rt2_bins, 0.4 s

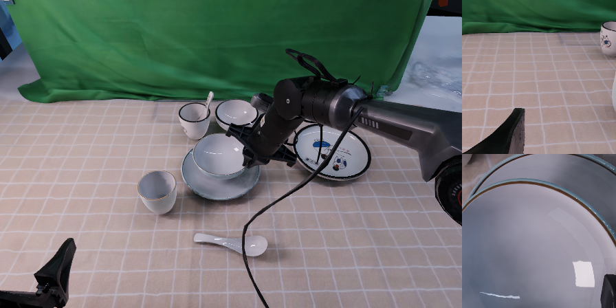R 421 -19 64, 23 27 -94, -26 -91 -32, 4. L 177 286 154, 97 -5 -25, -5 -100 2, 99. Camera 14 31 518, 68 -2 -73, 1 -100 3

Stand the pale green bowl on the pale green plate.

0 128 128 121 128 128 128 255 128 128 128 128 128 128 0
